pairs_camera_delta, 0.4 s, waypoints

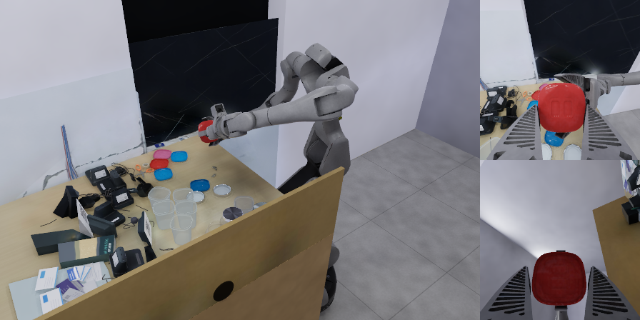R -140 -123 1858, -25 12 -96, 24 97 6, 109. L -130 -121 1834, -34 2 94, 91 -24 34, 86. Camera 1294, 0 -83 -56

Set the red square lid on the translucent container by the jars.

R: position x=+11 y=-5 z=+46 rotation rx=+0.1 ry=+0.0 rz=+0.0 grip=+2 | L: position x=+23 y=+19 z=-39 rotation rx=-4.8 ry=+2.5 rz=-0.6 grip=-11
